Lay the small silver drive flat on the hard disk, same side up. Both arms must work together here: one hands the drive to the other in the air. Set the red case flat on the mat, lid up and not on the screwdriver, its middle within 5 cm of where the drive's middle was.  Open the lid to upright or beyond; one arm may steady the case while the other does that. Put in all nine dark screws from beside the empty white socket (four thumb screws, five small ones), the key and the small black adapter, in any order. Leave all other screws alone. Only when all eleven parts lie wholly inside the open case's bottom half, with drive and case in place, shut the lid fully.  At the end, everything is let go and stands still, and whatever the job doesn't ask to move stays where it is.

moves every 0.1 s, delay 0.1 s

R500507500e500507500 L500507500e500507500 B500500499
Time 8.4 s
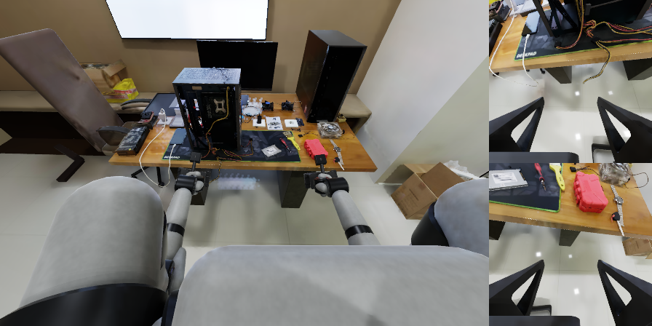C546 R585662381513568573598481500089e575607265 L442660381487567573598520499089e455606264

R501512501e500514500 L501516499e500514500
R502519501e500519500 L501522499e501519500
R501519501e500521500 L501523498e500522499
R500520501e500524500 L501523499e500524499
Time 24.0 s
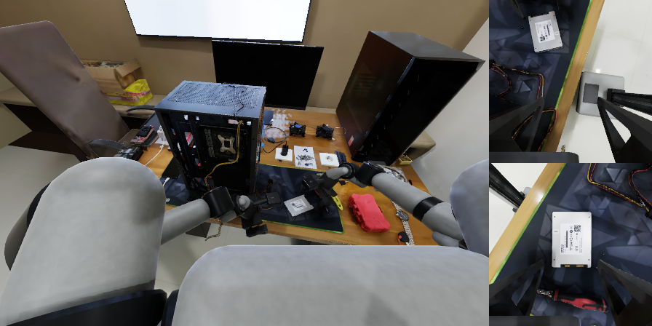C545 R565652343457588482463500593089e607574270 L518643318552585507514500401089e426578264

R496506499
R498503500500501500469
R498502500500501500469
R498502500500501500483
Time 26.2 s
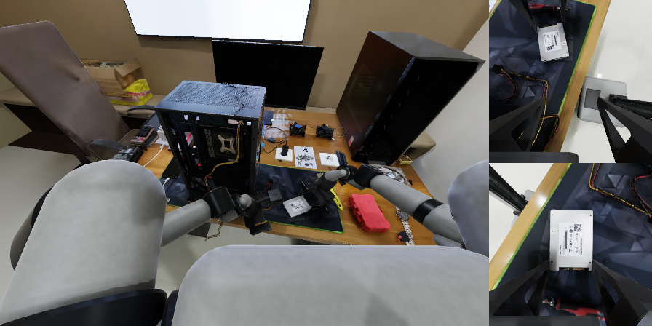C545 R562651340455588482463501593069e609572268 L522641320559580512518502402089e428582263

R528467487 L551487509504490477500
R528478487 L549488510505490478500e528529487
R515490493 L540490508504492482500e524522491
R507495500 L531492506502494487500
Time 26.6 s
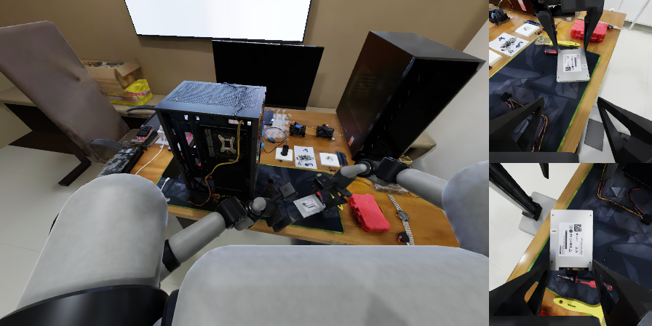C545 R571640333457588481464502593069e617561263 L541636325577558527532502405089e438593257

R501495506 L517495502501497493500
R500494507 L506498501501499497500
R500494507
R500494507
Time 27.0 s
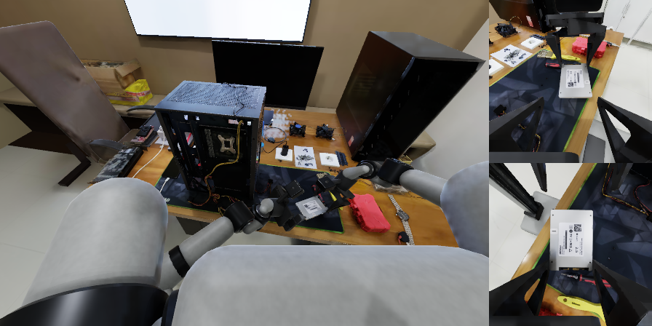C545 R571640332457588481464503593069e618560262 L547634326581550530535500406089e442597255

R500496505
R500498503
R500498502
R500499502
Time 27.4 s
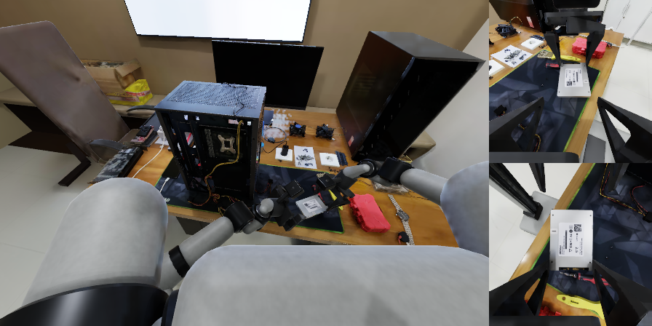C545 R571639333457588481464502593069e618560262 L547634326581550531535500406089e442597255

hold
hold
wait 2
L507506501
L514510503
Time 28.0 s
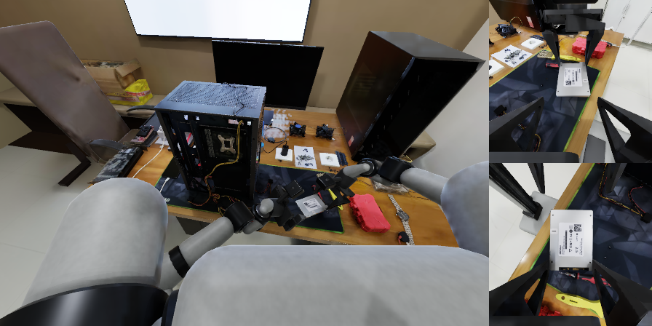C545 R571639334457588482464502593069e618560262 L547635326581550531535500407089e443597255

L521509504
L523504506
L520503507
L518501507
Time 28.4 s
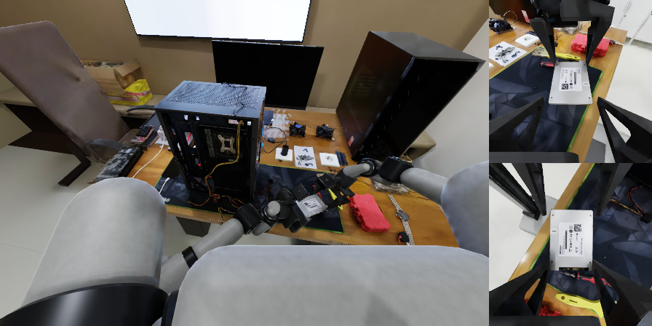C545 R571639334457588482464502593069e618560262 L554640327580551530536499407089e449599257

L511498505
L505497503
L502498502500500500469
L502499501500500500469
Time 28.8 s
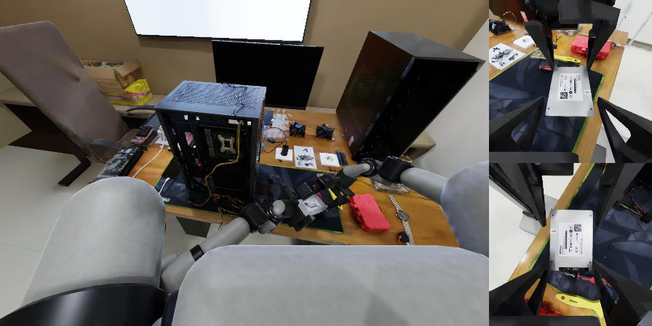C545 R571639334457588482464502593069e618560263 L557640328581550530536499407083e452601258

L502499501500500500483
L502498501500501500490
L502498501500501500490
L501499500500500500490
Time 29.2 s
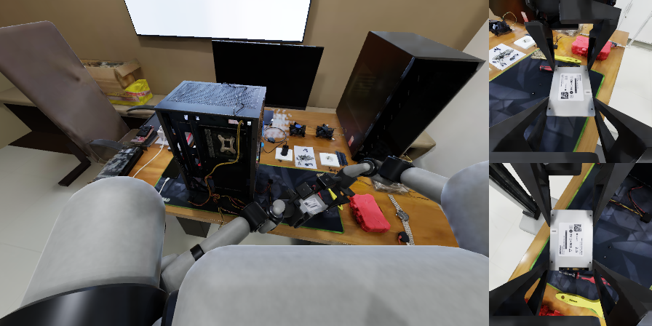C545 R571639334457588482464501593069e618560263 L557640329581551531536499407070e452600258

R500502498
R500502498
R500502499 L501501499
hold
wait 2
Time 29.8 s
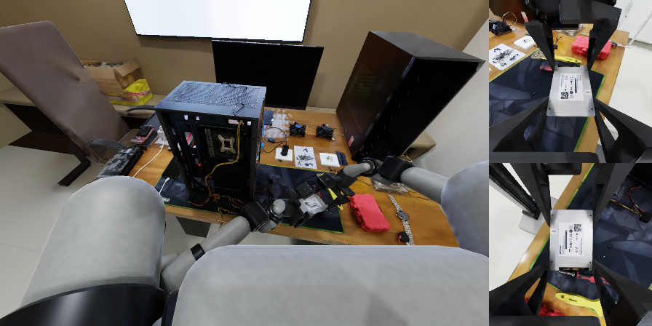C545 R572639334457588482464501593069e618560263 L557640329580551531536499407070e452600259

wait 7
R500501500500500501522
R500501500500500501522
R500501500500499500516
L498501502
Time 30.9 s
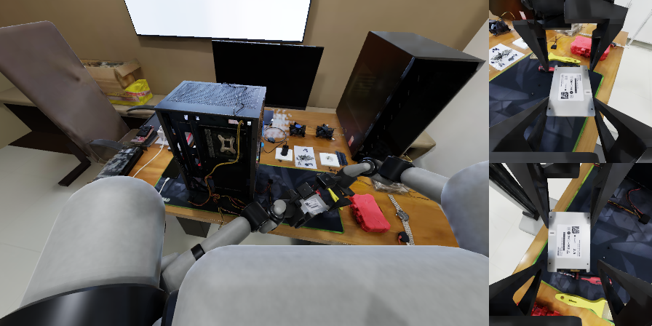C545 R571638334456588482463501593088e618560263 L558640328581551530535499406070e452600259

L498502502
L499501501
hold
hold
hold
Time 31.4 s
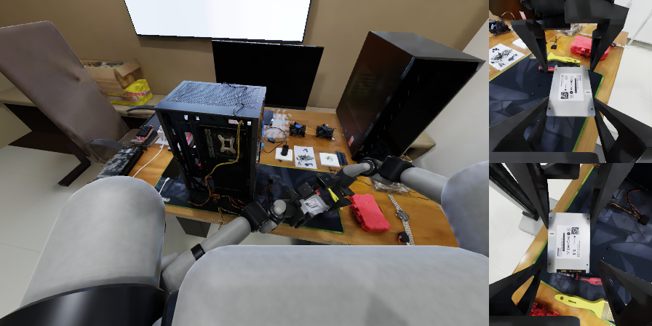C545 R571638334456588482463501593089e618559263 L558640328581551530535499406070e452600259

R506490502
R512478504
R528482489501491498500 L487501496
R538491472502481497500 L475501491
R540507456500476496500 L458505480500503500490
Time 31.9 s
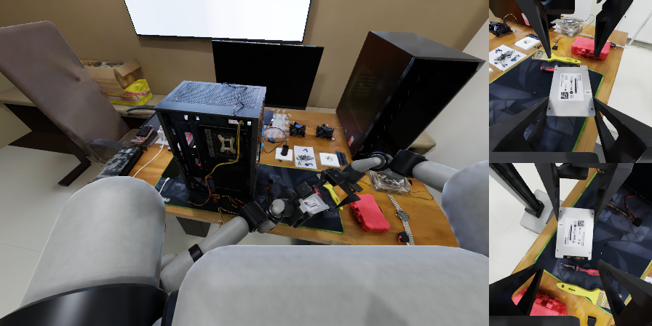C545 R575632334456588481458499591089e619555262 L557638328581550531536500407070e451600258

R540518449500476496500 L451507470499505499490
R538521448500476496500 L447508463499509499490
R536519451500476496500 L448509459499512499490
R530513464501481497500 L448508458499512499490
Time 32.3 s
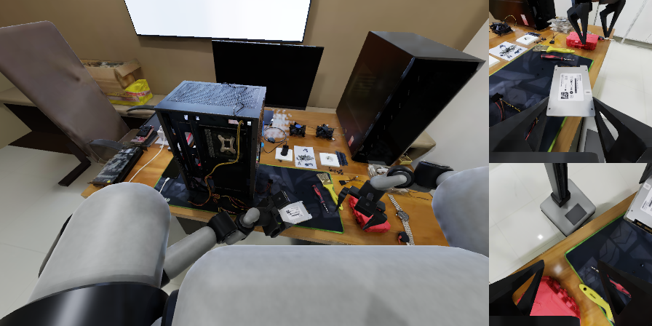C545 R590637312471590467424499565089e622549258 L536638318584548524528501404070e432590250

R523510472501486498500 L448508458499512499490
R514506485500493498500 L449507457499512499490
R506503494 L448507458499512499490
R502501500 L448505458499512499490e477452505
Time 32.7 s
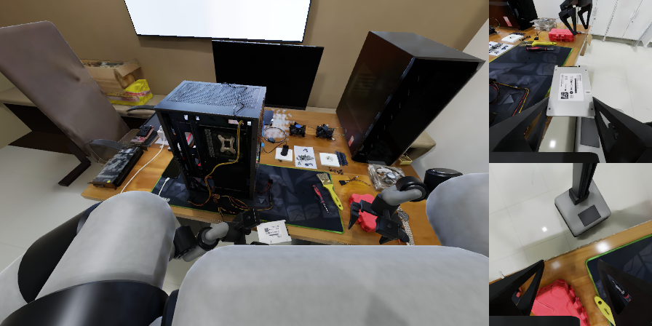C545 R598640303479591464414500552089e623547256 L516639302589544510511501401070e416572246

L447507459498512500490e483457506
L447508460498512500490
L449505465500511499490
L459505469499508500490
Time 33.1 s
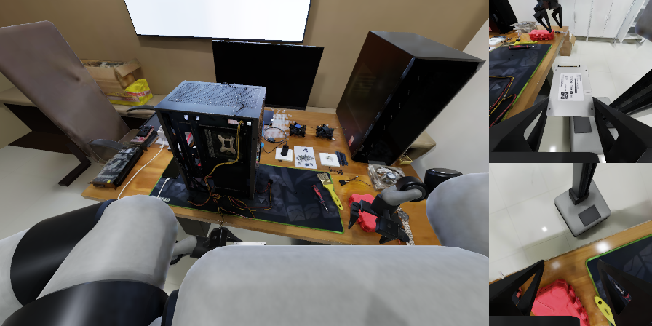C545 R598640303479591464414500552089e623547256 L498639289591542496496501400070e410557247

L469505474498506500490
L484503486499504500490
L494503495
L498502499
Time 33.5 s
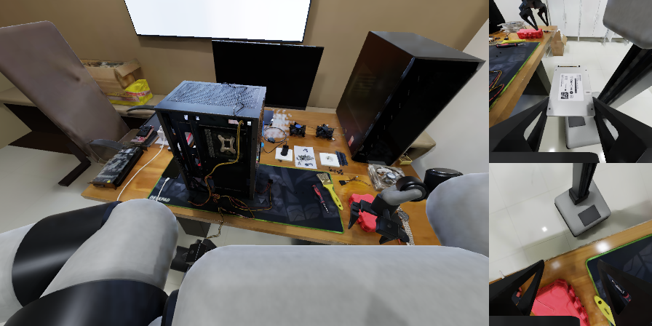C545 R598640303479591464414500552089e623547256 L486640279590541488487501401070e408551248

L499502499
L499502499
L498502499
L499502499
L499502500
L499502500
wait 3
B505503497
B509506494
B513508492
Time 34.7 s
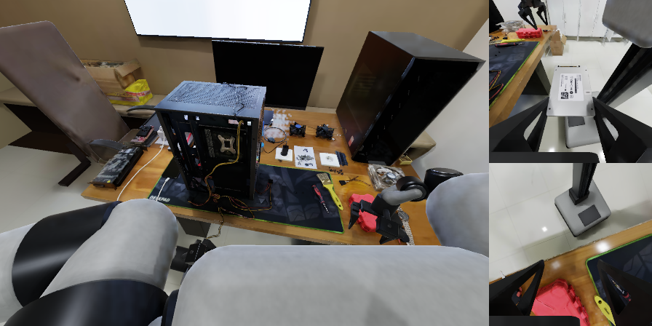C545 R598640303479591464414501552089e623547256 L485640279590541487486500401070e408551249

B515510491
B516510491
B516511491
B516511491
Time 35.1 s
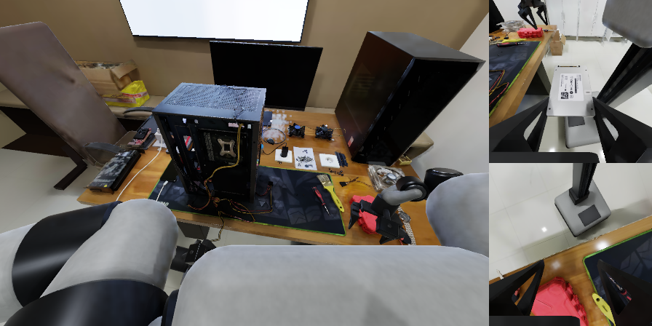C546 R597643305479591464415501552089e622550257 L484643281590541487485500401070e407554251

B517511491
B517510491
B517510491
B516510491
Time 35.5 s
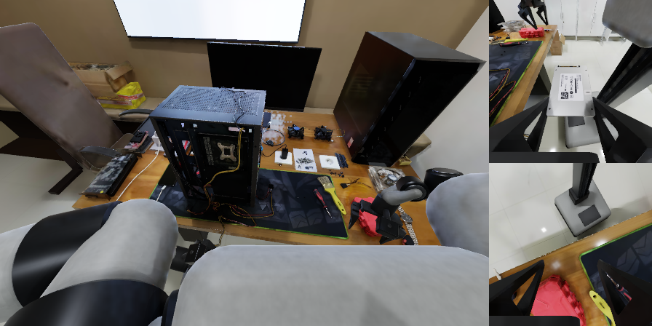C546 R596642306479591464415501552089e621549258 L483642282590541487485500401070e406553252

B516510490
B516510491
B516511490
B516511491
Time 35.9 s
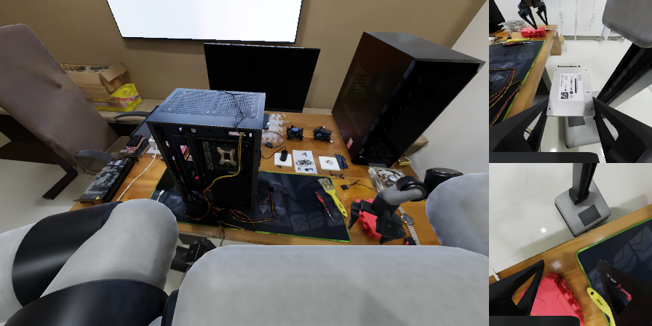C546 R595643307479591464414501551089e620550260 L482644282590541488486500401070e405555251

B516511491
B516510490
B516510491
B516510491
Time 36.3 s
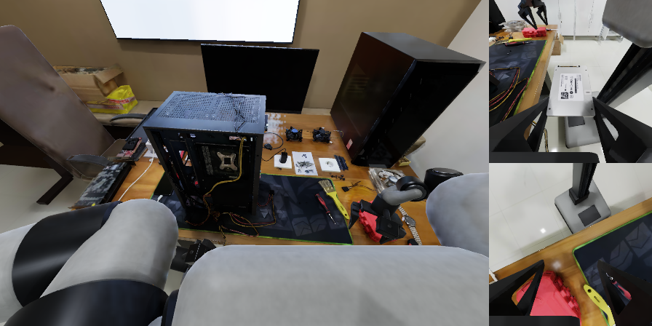C546 R598639306479591464414501552089e623546259 L485640282590541487486500401070e408551251

B516511491
B517511491
B517511490
B517510491
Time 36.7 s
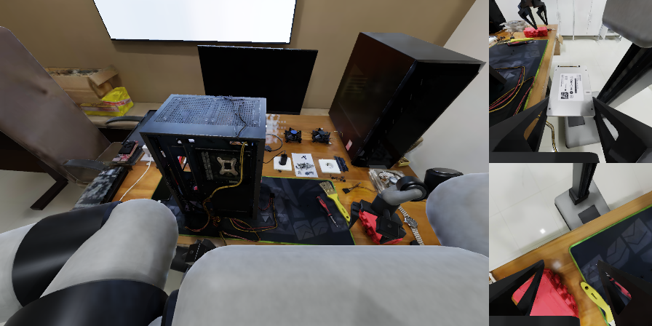C545 R594642307479591464415501552089e620548260 L482642283590541487486500401070e405553253

B516510491
B516510491
B516511491
B516511490
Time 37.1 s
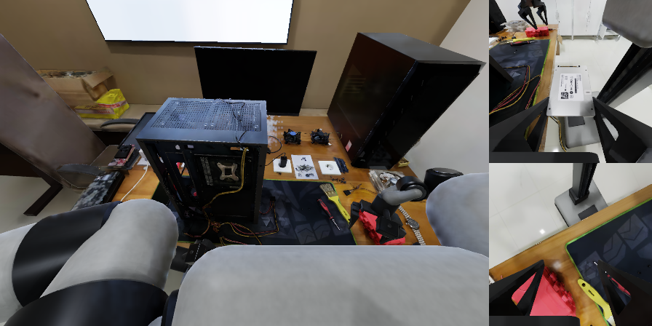C545 R598640306479591464414501551089e624547259 L486641281590541488487500401070e409552250

B516511490
B516510491
B516510491
B512508494
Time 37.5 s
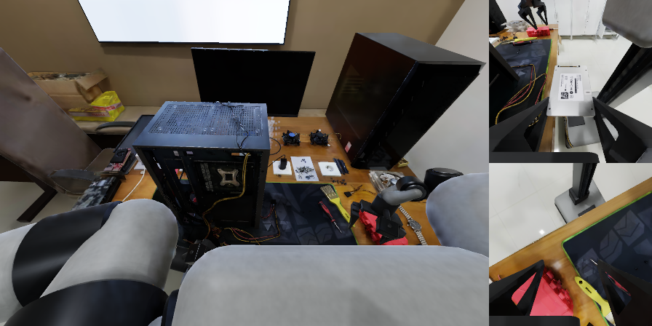C545 R598640305479591464414501552089e623547258 L485641281590541487486500401070e408551250

B508506496
B504503498
hold
hold
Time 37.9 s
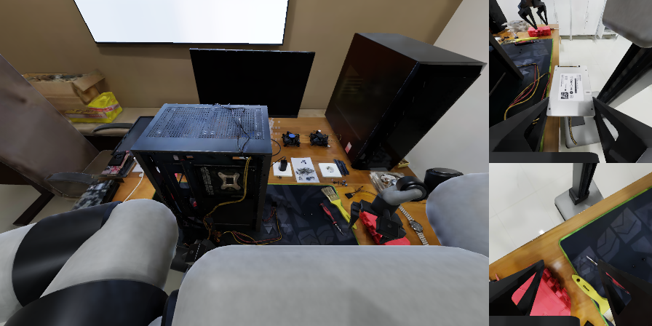C546 R602645304479591464415501552089e627552256 L489646280590541487486500401070e412556249

hold
L487500501499494501490
L473498503499488502490
L453498504498481504490
L442497504498477504490
